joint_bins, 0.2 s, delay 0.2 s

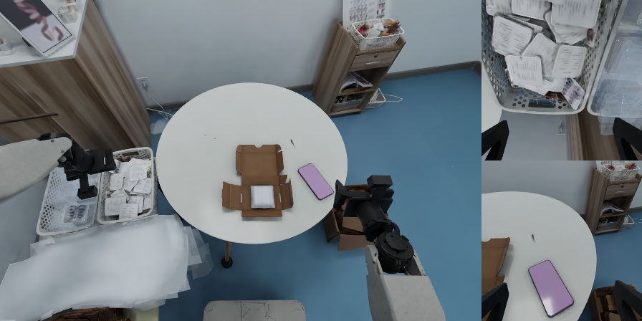R joints 30 -3 -4 125 -4 -26 0, 450 -256 234, 93 -3 -36, -3 -100 0, 89. L joints 48 75 -77 -91 -62 -36 36, 544 516 165, 27 8 -96, -26 97 1, 88. Torso joints -135. Base. Camera 165 60 834, 52 0 -85, -1 -100 0

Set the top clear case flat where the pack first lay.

128 128 128 128 128 128 128 252 128 131 128 138 123 126 117 255 128 128 128 128
